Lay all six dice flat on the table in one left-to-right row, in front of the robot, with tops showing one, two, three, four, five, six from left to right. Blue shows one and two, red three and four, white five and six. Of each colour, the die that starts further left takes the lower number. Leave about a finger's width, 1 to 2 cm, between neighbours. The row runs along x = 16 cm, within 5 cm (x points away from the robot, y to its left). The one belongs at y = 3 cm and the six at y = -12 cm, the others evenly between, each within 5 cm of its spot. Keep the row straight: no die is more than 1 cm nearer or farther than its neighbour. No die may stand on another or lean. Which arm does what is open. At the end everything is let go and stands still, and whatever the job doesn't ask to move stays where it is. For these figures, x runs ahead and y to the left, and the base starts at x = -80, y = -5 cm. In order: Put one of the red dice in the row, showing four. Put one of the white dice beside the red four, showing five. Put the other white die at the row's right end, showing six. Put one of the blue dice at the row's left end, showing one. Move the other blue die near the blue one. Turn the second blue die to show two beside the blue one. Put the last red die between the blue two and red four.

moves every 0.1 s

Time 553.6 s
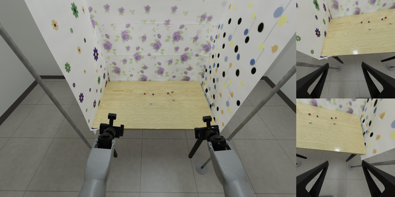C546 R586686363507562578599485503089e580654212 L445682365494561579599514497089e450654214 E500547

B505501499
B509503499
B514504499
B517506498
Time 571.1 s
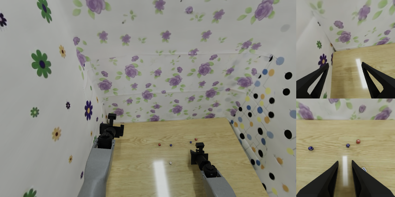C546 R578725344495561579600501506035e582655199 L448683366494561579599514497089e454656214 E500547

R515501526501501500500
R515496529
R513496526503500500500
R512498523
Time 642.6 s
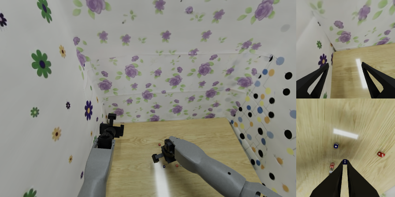C546 R533724329500600500467500594011e605644251 L448683366494561579599514497089e454656214 E500547

R504503489494507518500
R503502489495507518500
R503503488495506517500
R502504488495506517500
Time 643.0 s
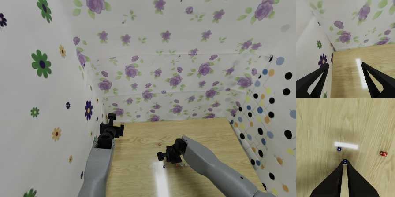C546 R533724325470595493477500597011e609645242 L448683366494561579599514497089e454656214 E500547

R502504490495507518500
R503506490496507518500
R504509489497507518500
R503510488497507518500
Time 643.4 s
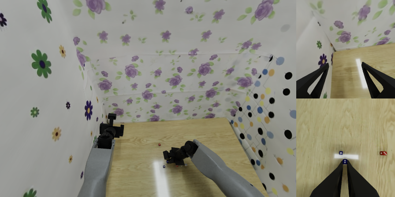C546 R533725323445583493487499599011e609647234 L448683366494561579599514497089e454656214 E500547

R502511488497507518500
R502511491498505514500
R499511493498504511500
R498506496499502506500
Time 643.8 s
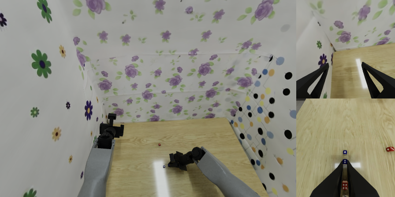C546 R535729320431572495494501600011e609648229 L448683366494561579599514497089e454656214 E500547

R497504499
R499504501
R500503502
R500504502
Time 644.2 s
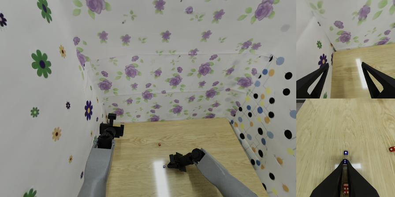C546 R534731319430571495494501600011e607649229 L448683366494561579599514497089e454656214 E500547

R500504502
R500504502
R500503502
R500502502
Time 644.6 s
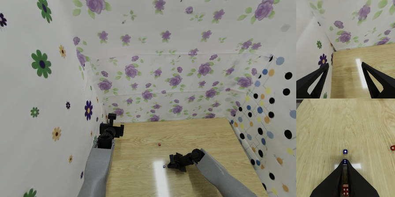C546 R534732320429571495495501600011e607649229 L448683366494561579599514497089e454656214 E500547

hold
R499499502
hold
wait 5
R500500500500500500525
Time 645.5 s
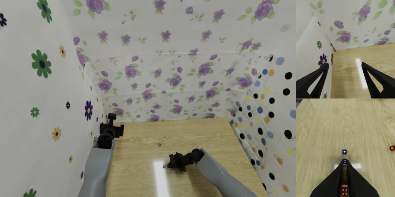C546 R534732320429571496495501600016e607649229 L448683366494561579599514497089e454656214 E500547

R500500500500500500525
R500500500500500500515
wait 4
R502496499
R503492498
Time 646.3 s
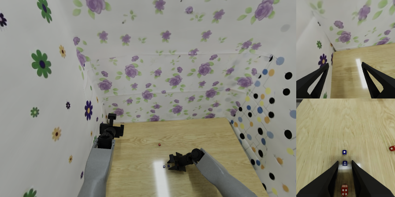C546 R534731320429571496494500600035e607649229 L448683366494561579599514497089e454656214 E500547

R503487498
R504486497
R502486504499500498500
R499486509499500496500
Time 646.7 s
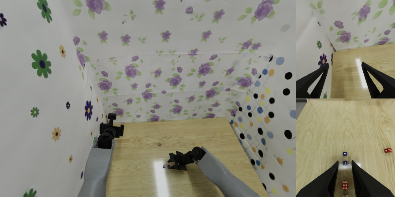C546 R534727321431572495494501600035e608648229 L448683366494561579599514497089e454656214 E500547

R495491519500500494500
R492494527501500493500
R488497531501500492500
R487497531501500492500
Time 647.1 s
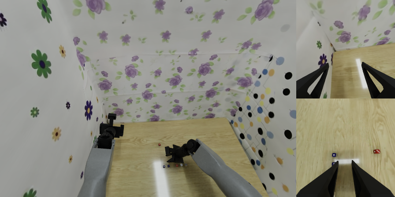C546 R531725330439579496494500600035e605648237 L448683366494561579599514497089e454656214 E500547

R488497530500500493500
R490498528500500493500
R492499525500500492500
R492498523500500492500
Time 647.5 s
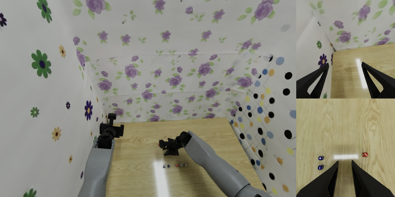C546 R528725341448586496494501600035e599647248 L448683366494561579599514497089e454656214 E500547

R492498520500500492500
R493498519501500492500
R494498517501500492500
R496499515500500492500
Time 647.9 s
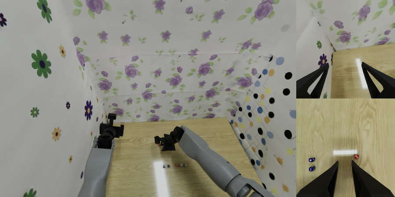C546 R525725347457590498494500600035e594645254 L448683366494561579599514497089e454656214 E500547

R496500513500500492500
R496501513500500492500
R496502511500500493500
R496502510500500493500
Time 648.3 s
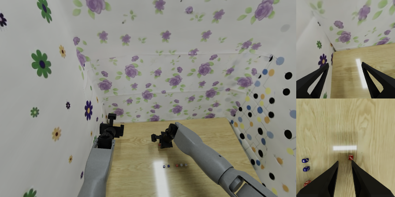C546 R524726352469595498493500600035e589643261 L448683366494561579599514497089e454656214 E500547

R498500506500500495500
R499501504500500495500
R500503504500501494500
R500503503499501495500
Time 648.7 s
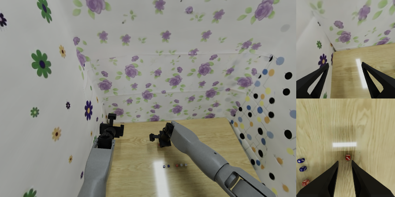C546 R523727354477597499494500600035e586642264 L448683366494561579599514497089e454656214 E500547

R498502504499500495500
R498502505500500493500
R499503505500500494500
R497502503500500496500
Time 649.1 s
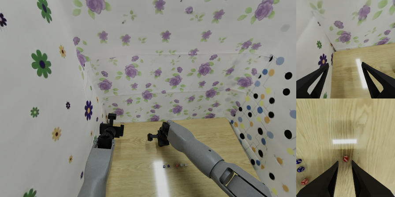C546 R522728356484599499493500600035e583641267 L448683366494561579599514497089e454656214 E500547

R500502501
hold
hold
R502501499
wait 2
R500503500
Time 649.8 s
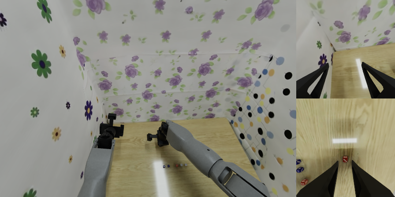C546 R523729356486599499494500600035e582641267 L448683366494561579599514497089e454656214 E500547

R498505500
R497505501
R496505502
R496505502
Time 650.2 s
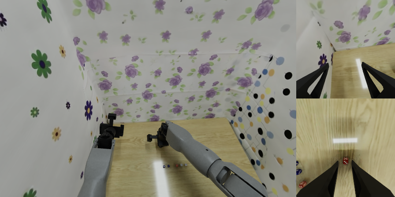C546 R522732356486599498494501600035e580641268 L448683366494561579599514497089e454656214 E500547

R497506501
R498504501
R498503501
R498501502
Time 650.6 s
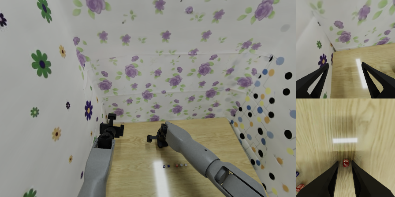C546 R522734355486599498494501600035e579641268 L448683366494561579599514497089e454656214 E500547

R498499502
R498498502
R498499501
R498499501
hold
R499499501500500500474
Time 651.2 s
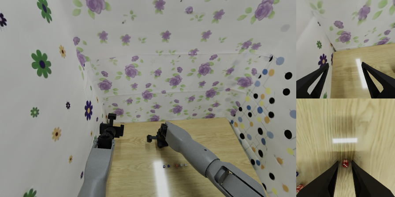C546 R522734356486599498494501600029e579641268 L448683366494561579599514497089e454656214 E500547

R500499501500500500474
R499499501500500500487
hold
hold
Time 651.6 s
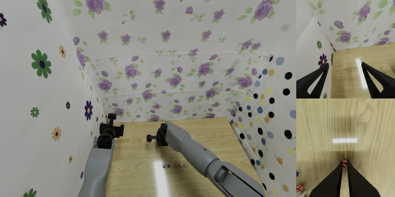C546 R522733356486599498494501600013e579641268 L448683366494561579599514497089e454656214 E500547

hold
R501497500500500500506
R501493500
R501488499
R502486499
R506486495
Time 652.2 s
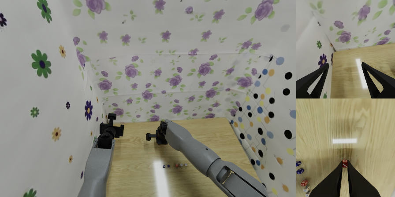C546 R521727356485599499493500600013e582641267 L448683366494561579599514497089e454656214 E500547

R509486490
R514493481
R518501475
R521505468
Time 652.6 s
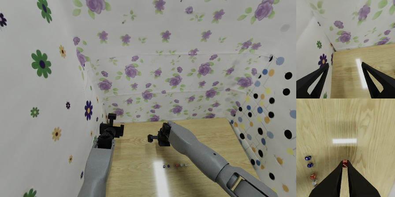C546 R524724350485599499493500600013e590643262 L448683366494561579599514497089e454656214 E500547

R522505465
R522504465
R521503468
R519502471
